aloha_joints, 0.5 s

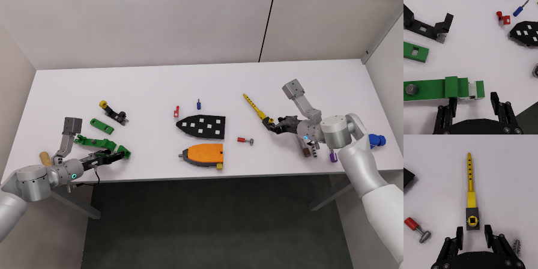R joints 50 41 -52 -66 47 41 20, 620 -253 57, 57 34 -75, 51 -86 0, 34. L joints -33 67 52 -88 -87 28 -9, 511 286 55, 59 -48 -65, -29 -88 38, 54. Camera 147 -7 867, 47 1 -88, 0 -100 -1
[-0.575, 1.168, 0.900, -1.530, -1.516, 0.482, -0.150, 0.75, 0.878, 0.714, -0.911, -1.147, 0.821, 0.716, 0.346, 0.47]

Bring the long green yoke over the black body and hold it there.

[-0.599, 1.090, 0.915, -1.457, -1.484, 0.480, -0.153, 0.17, 0.877, 0.714, -0.911, -1.147, 0.821, 0.716, 0.346, 0.47]
